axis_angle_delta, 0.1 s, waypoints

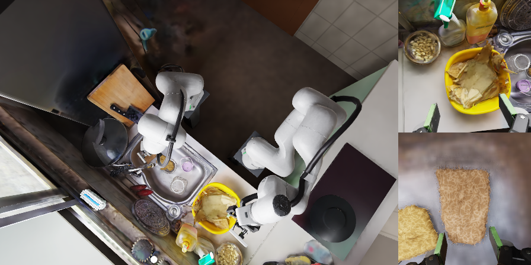R 404 -258 -132, 21 -8 -98, -8 -100 6, 65. L 350 359 392, 48 1 -88, 5 -100 1, 87. Camera 263 57 1418, -12 -10 -99, -65 76 0

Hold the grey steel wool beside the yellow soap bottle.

right position: -0.9 0.2 3.6; rotation: -0.08 -0.56 -0.82 0.3; gripper: 6.6
left position: 3.6 -6.3 -3.5; rotation: -0.30 0.27 0.91 7.8; gripper: 6.8
